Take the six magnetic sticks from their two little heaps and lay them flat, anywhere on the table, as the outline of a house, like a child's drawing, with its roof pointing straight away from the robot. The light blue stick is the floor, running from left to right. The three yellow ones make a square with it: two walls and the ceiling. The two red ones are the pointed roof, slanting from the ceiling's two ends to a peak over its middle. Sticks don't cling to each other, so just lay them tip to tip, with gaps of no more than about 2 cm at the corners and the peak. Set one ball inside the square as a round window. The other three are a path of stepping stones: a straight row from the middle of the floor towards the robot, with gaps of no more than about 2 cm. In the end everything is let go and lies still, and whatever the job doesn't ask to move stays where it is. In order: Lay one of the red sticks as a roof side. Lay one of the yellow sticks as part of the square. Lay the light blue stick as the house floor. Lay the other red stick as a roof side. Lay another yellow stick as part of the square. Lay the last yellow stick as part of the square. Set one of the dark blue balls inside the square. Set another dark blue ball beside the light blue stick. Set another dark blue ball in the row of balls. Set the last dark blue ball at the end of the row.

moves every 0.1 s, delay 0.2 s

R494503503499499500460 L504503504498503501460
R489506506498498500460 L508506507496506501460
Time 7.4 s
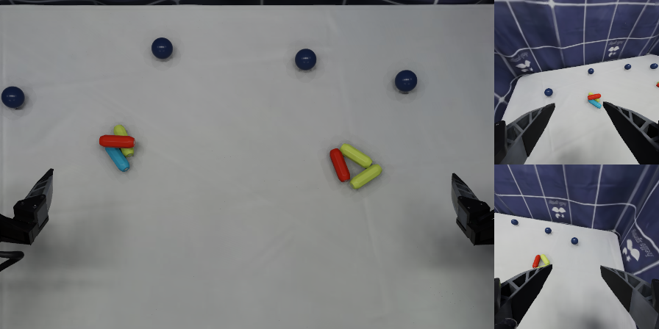C571 R575677306481560577597500525080e565662186 L427673308525556579596498472080e437664190

R484509510496495499463 L513509511494510502470
R482511511494493498482 L515512513492513504489
R482511512494492497493 L515512514491515505500
R483511512494492497500 L513512514491515505500
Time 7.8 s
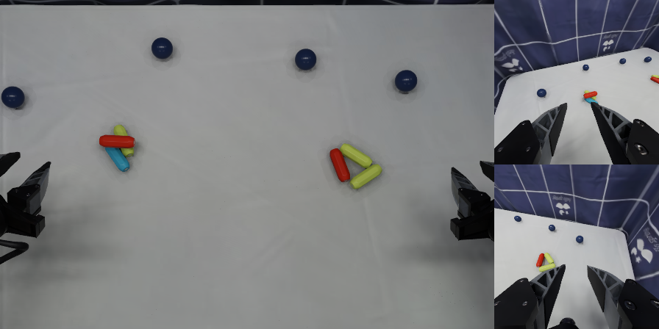C571 R570681308477564573596501529033e568663188 L431676311532562572592497462039e429664195

R484511512494492497500 L512513513491515506500
R485511512494492497500 L512513512492515507500
R486511511494492496500 L511512512492515507500e474487537
R487511510494492496500e484513531 L510512511492515507500e477485538
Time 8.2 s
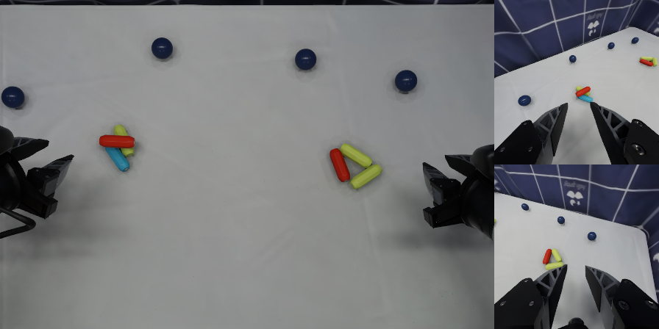C571 R562686311472572564592501540029e574663196 L436682316540573555582497443037e413660207

R486510511494493497500e481514532 L510511512493515508500
R482507513495493499500 L509511511494515509500
R485508511495492497500 L508510510494515509500
R489509510494492496500 L508510509494515509500
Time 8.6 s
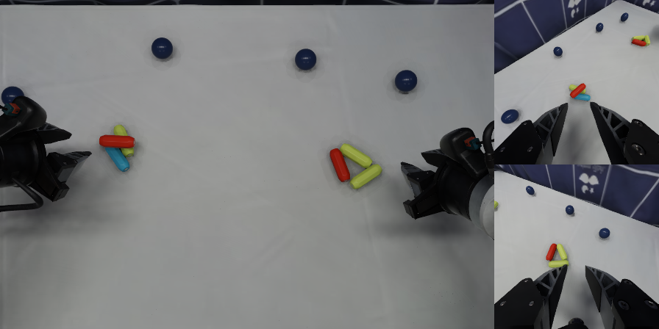C571 R556692314469579553587500550029e573666207 L441687320542583537568497427037e403654222

R490508509494493496500 L507509509495515509500e488476536
R491507509495493496500 L507509509496515509500e491475535
R490507509495492496500 L504509509496515511500
R493508508495492495500 L505508508496516511500
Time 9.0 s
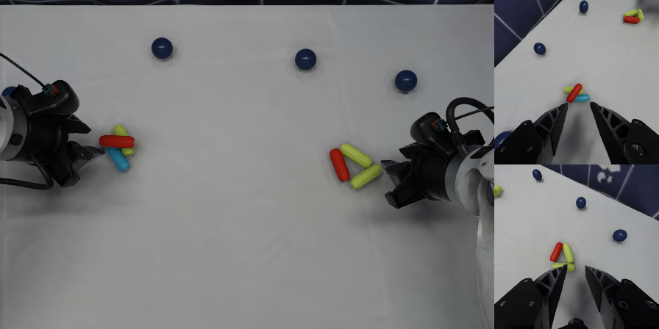C571 R550696317468585542580501560029e574666216 L444691323538590520551498414037e398646236

R494507508495493494500 L506506508497515510500
R495506507495493494500 L506506507498515510500e504481529
R494505507495492495500 L506506506498515510500e504479527
R496505507495492495500 L502505507499514511500
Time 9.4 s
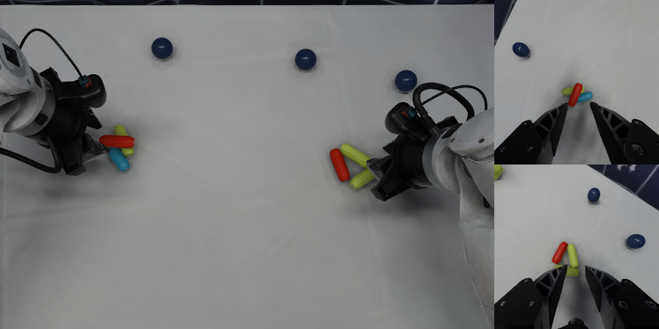C571 R546700318470590531573500568029e577664225 L446695325527596507531499405037e399640248

R499502505498496496500 L502503505500509506500
R500501505498496496500 L503503503500509506500
R498503503497495496500 L501504503499510508500e503484516
R500501504498496496500 L504502503499509506500e502482516
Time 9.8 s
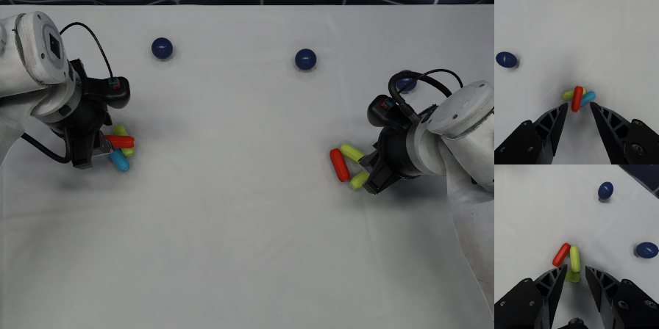C571 R544702320473593523567501575029e579661232 L447697327516599502514500401037e401634256

R499501504498496497500 L499501505501509507500
R499502503497495496500 L500502504501510507500
R500501503498496496500 L502502502500510506500
R501500504499498497500 L502502502501507505500e502486510
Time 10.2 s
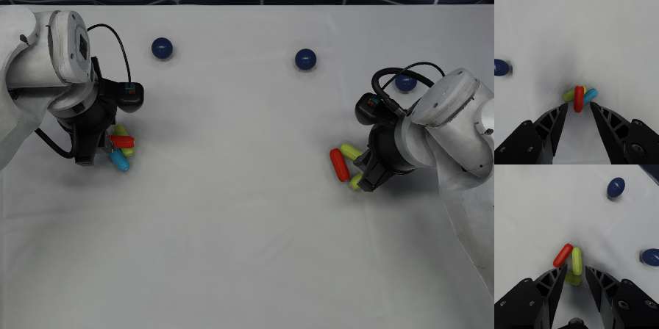C571 R543704320476595518561500579029e582659237 L448699328507600500500500400037e403629261

R499502503498498498500 L502502502501505504500e501483510
R499501502 L498500502501503503500
R501499502 L499499502
hold
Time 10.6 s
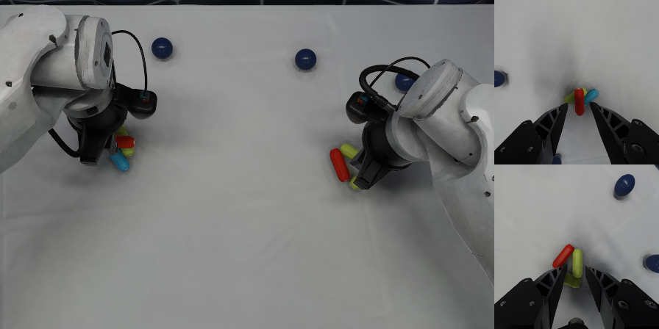C571 R542705321479597515558500582029e583656240 L449700329501600500491500400037e404626265

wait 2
L500505499500498500500
L500509498500496500500
L500508497
L501507498e501493504
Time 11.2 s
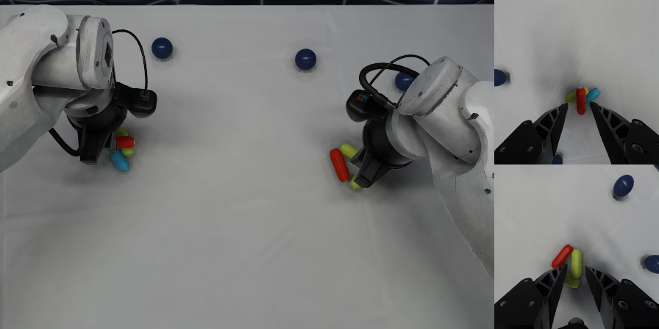C571 R542705321479597515558500582029e584656241 L449701329500600501492501400037e404625265

L501508500e501491505
L496506501
L498504500
L500505500
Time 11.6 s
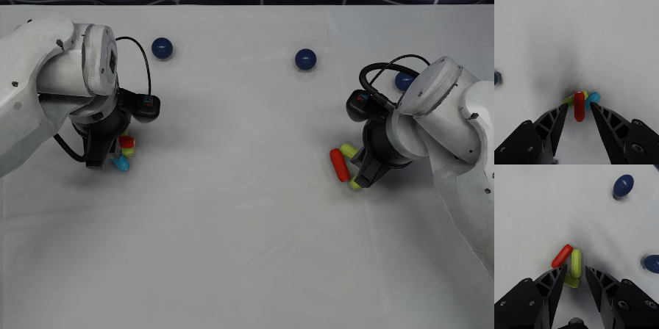C571 R542705321479597515558500582029e584656241 L449704328501600500493500400037e404624266

L500506500
L500506499e502494504
L500506499e501493504
L497502501
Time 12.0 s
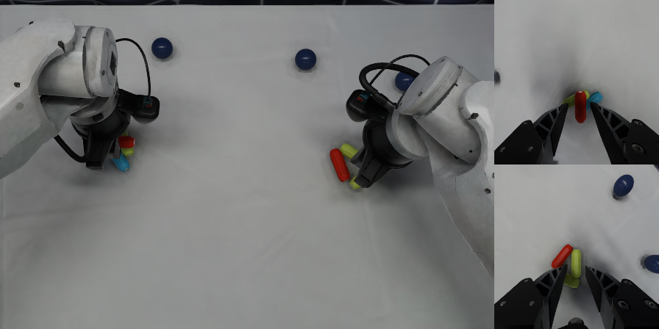C571 R542705321479597515558500582029e584656241 L449706328501600500494501400037e404624266

hold
hold
hold
L500500500500500500472
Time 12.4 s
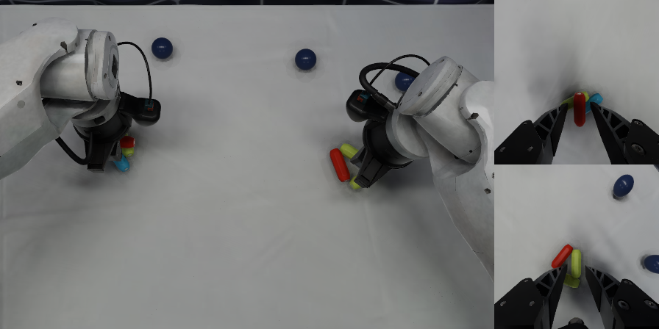C571 R542705321479597515558500582029e584656241 L449707328500600500493500400037e404623267

L500500500500500500472
L500500500500500500485
L500499500500500500492
L501493500500501500492
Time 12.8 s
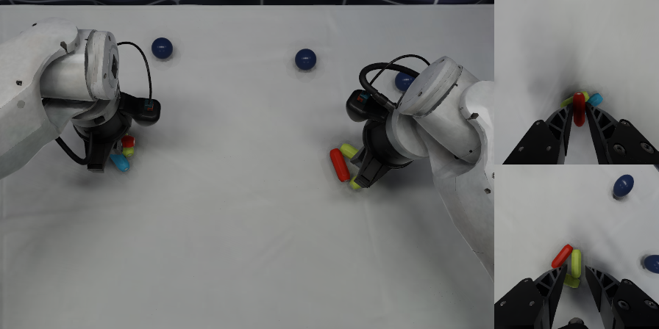C571 R542705321479597515558500582029e584656241 L449707328500600500493500400018e404622267

L503488501500502500492e500487505
L509486502500508500490e503485508
L512485504500514501490
L518485504500517501490
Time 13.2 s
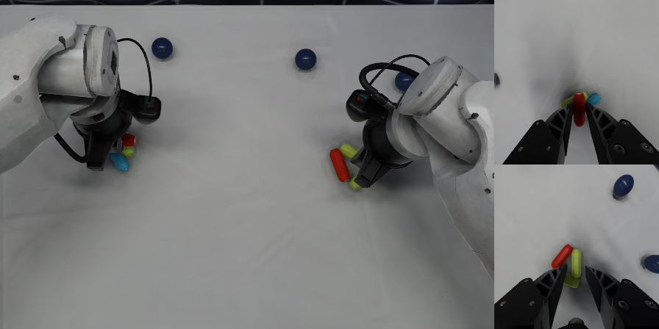C571 R542705321479597515558500582029e584656241 L450704328501600500491500400018e404620268

L521484505500519500490
L523483505500519500490
L524483506501519500490
L525483506501519500490e515482513
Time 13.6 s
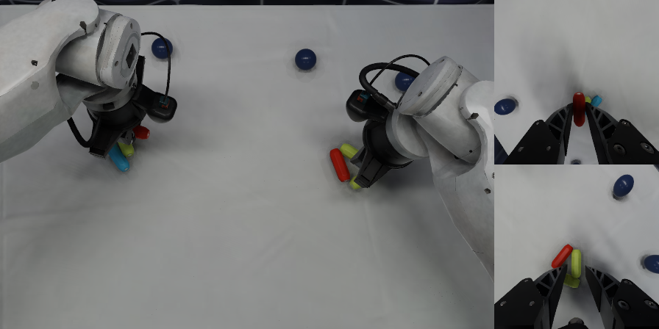C571 R542705321479597515558500582029e584656241 L457698330500600499466499406018e407616272

L525483506500519500490e516480514
L522482508501519501490
L521484506501519501490
L518487504500519500490
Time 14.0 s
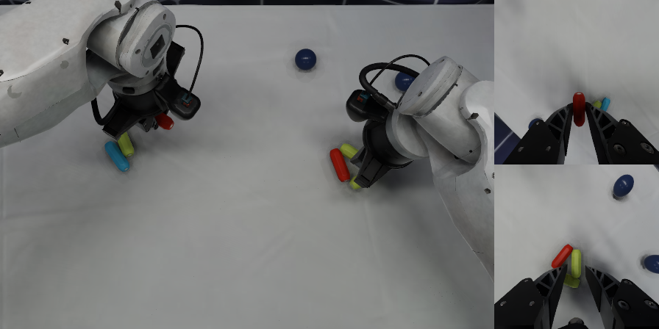C571 R542705321479597515558500582029e584656241 L467691332501600500441500419018e413610277

L516489504500518500490
L513491504500513500490e512484507
L511493503500509500490e511482506
L503495504501504502490
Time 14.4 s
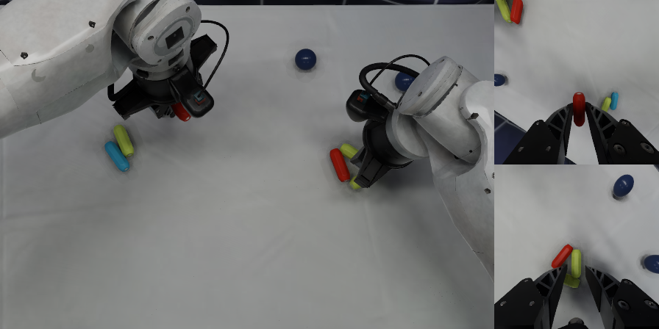C571 R542705321479597515558500582029e584656241 L475686334501600499422500437018e418607280

L501498501
hold
hold
hold
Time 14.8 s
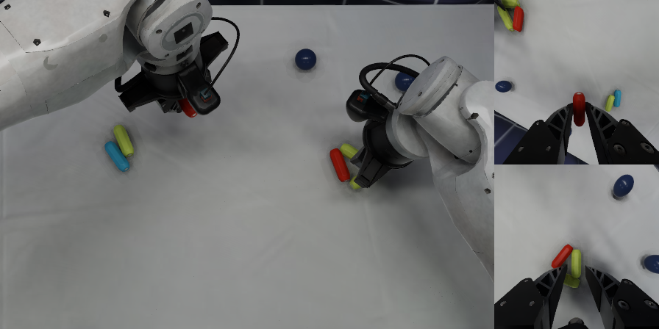C571 R542705321479597515558500582029e584656241 L477684335500600500419500441018e421603281

L504505500500504500490
R500500501 L507509501500507500490
R500501501498500497500 L510514501500512500490
R500501501500499499500 L510516502500515500490
L506511500499509500490e509497503
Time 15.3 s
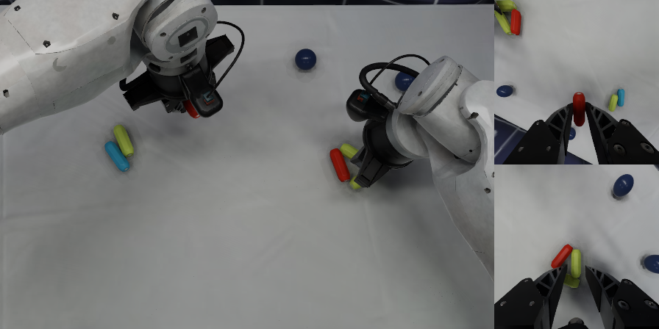C571 R542705321479597514557500582029e584656241 L478686335500600500415500448018e422604282

L501504499e504495502
L499499502
hold
hold
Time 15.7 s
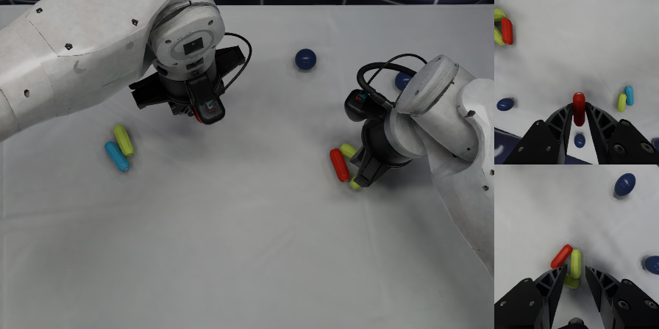C571 R542705322480597514557500582029e584655242 L481690335500600500410500457018e425604283

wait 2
R500500500499500499500 L503505501500504500490
R501501500 L506509501500507500490
L508513500500512500490
L505509500500509500490
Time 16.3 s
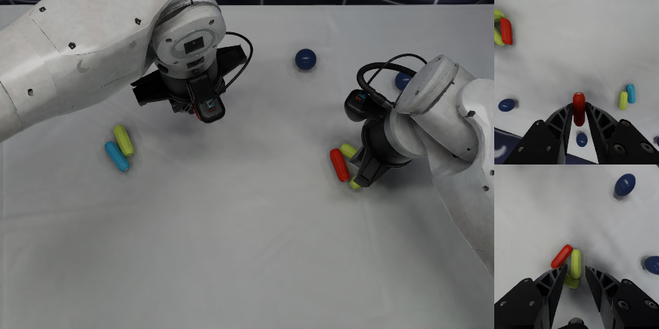C571 R542705322480597514557500582029e584655242 L481690336500600500408500461018e426604283

L502505499
hold
hold
hold
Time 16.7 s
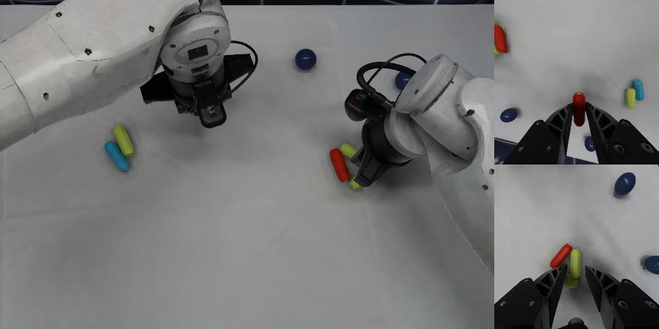C571 R543705322480597514557500582029e584655242 L483693336500600500405500470018e428605284

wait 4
R500501500499500499500 L503504500500503500490
R500501500498500498500 L505508501500507500490
R500501501499499499500 L507512500500513500490
L504508500500509500490
L501503499
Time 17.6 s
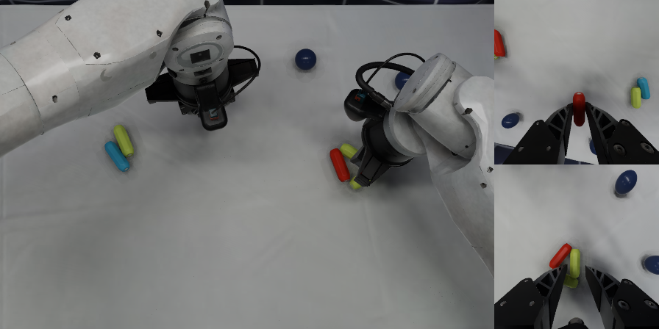C571 R543706322481597513556500583029e584655243 L485695337500600500403500477018e429606284

hold
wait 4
R500502500 L502503501500503500490
R500504500 L504507502500507500490
R500505500501501501500 L505511501500513500490
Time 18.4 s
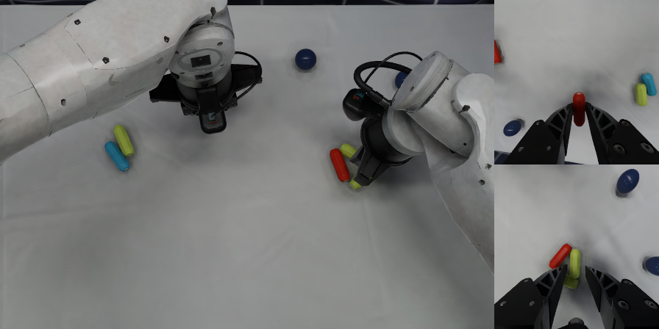C571 R543706322482598512556500583029e584654243 L485697337500600500401500483018e431607285

R499505499502501503500 L505512500500517500490
R499505498e505499495 L504511500499518500490
R498505498500501502500e507496497 L504511500499519500490
R503504500 L503510501500519501490
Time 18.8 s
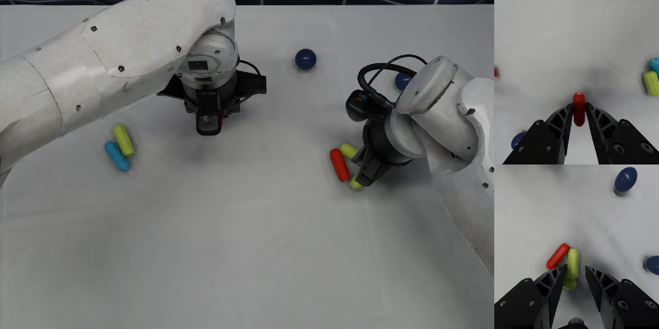C571 R543708322479597514557500582029e584655242 L488701337501600500400501504018e433608285

R502503501 L503510500500518501490
R500503500 L503510500500518500490
R500504500 L502510499500518500490
R500504500 L502509499500514500490
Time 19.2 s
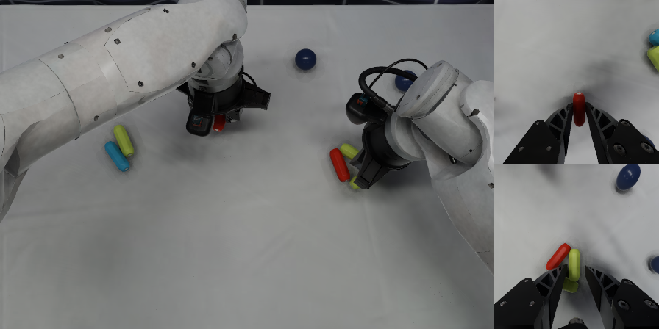C571 R543709322479597514557501582029e585654241 L489705338500600500405500532018e437610285

R499503499e505496500 L502507499499510499490
R499502499e506496500 L499507500500505500490e510488503
R503501501 L496504504
R502501502 L498504502
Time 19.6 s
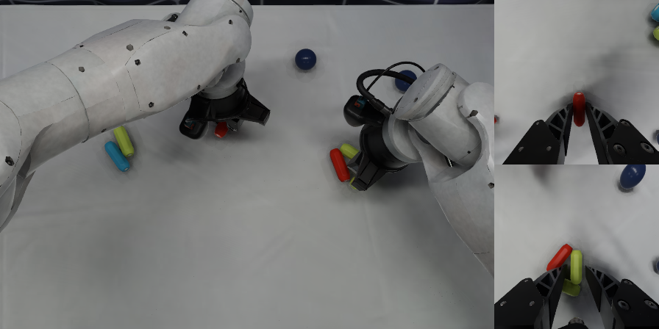C571 R542710322478597514557501582029e585654241 L490708337502600499413502548018e439611285

L500503502
L501505500e509493502
R499501500 L501505500e511491502
L497502503
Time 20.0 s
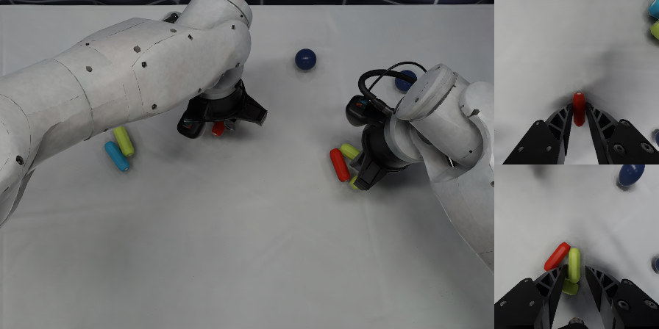C571 R543711322479597514558501582029e586654241 L490710337501600499413501549018e440609286

L498501503
hold
hold
hold
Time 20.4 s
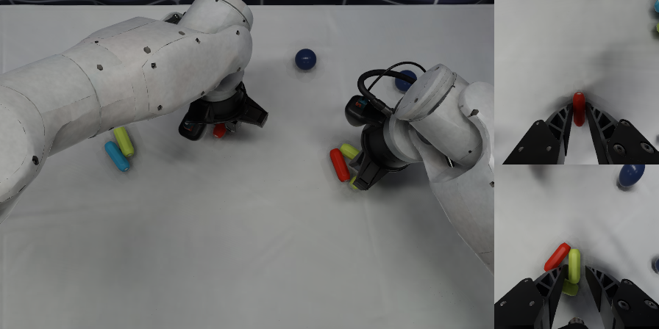C571 R543711322479597514557501582029e586654241 L490711338501600500413501549018e442607286

hold
R500500500500500500480 L500500500500500500540
R500500500500500500480 L500500500500500500540
R500500500500500500490 L500500500500500500540
R500500500500500500493 L500500500500500500521e508491501
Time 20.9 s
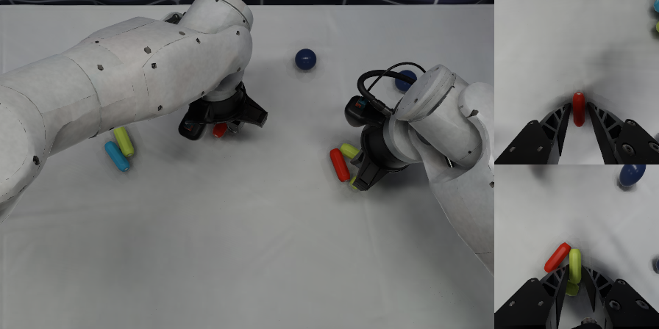C571 R543711322479597514557501582019e586654241 L489711338501600500413500549037e443607286

R497492500500499500493 L497492499500501500508e504482502
R494485501500498500492 L492484499
R483478506501492500490 L485478498500505501500
R474475508502486500490 L478476495500510500500
